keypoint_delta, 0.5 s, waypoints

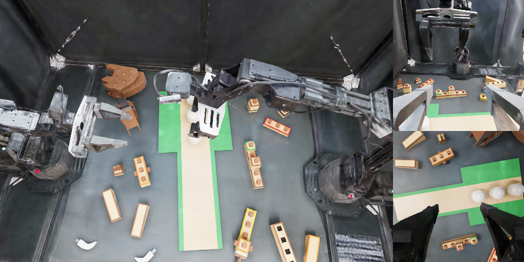R 0 584 311, -45 89 4, 11 1 99, 63. L -166 575 284, 100 1 -5, -5 -4 -100, 63. Camera 867, 1 90 44, 100 -1 0

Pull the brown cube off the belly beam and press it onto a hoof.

R568561501513510507592531475 L500500500500500500500500500
